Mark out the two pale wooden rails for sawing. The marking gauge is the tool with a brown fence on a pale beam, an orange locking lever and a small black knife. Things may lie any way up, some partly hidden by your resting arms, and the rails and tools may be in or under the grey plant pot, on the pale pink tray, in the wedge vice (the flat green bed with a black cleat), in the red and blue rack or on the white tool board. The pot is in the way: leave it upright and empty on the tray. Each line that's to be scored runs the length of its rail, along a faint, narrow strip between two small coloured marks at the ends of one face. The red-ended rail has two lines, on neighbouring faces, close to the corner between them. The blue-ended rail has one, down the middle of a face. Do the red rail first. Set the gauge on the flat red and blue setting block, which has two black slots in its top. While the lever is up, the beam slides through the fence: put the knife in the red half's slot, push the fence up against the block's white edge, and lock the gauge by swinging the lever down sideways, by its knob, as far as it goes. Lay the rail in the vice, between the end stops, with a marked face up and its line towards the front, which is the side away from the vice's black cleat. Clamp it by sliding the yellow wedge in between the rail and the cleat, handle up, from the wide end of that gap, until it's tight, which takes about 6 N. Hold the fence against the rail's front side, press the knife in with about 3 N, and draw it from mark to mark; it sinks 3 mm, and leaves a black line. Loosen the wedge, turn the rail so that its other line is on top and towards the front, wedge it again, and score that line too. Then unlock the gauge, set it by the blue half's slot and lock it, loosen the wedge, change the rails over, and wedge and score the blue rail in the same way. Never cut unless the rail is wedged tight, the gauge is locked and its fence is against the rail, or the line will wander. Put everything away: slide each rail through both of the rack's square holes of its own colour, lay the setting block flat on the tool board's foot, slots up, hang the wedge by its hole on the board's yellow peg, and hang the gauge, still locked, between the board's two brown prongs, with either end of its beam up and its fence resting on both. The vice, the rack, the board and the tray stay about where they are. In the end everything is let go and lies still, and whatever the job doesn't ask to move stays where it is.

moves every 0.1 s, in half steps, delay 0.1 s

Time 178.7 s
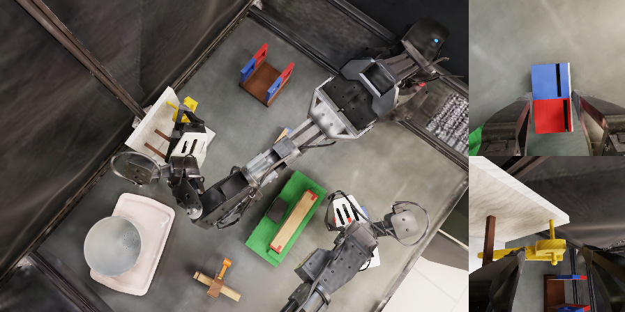C579 R470651301472542586535421550061 L571686247540590518533504406044

R500514513 L495532497
R500516516 L495534497
R498516517 L493536495497502505490
R500514513 L493538495497500505490
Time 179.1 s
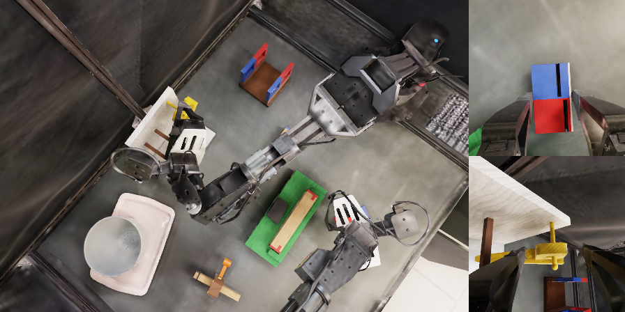C579 R470652303472542586535421550061 L571686247540590518533505406044

R502512509 L493536495495500504490
R505512503 L493536495495500504490
R506510501500502497486 L492538494495500507490
R504510502500502497486 L489538496495500507490
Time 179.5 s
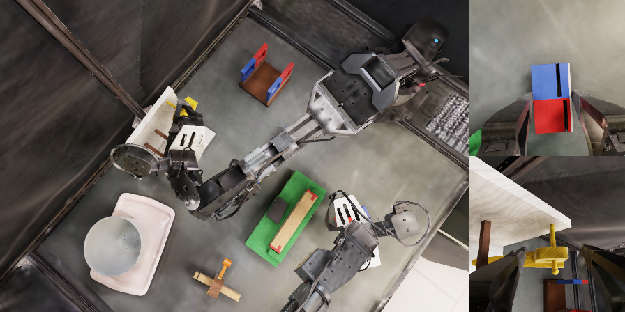C579 R469653304472542586535421550058 L571686247540590518533504406044

R503508500500502497492 L493528495
R503508500 L495514497
R501506502 L496508498
R500506500 L497504500
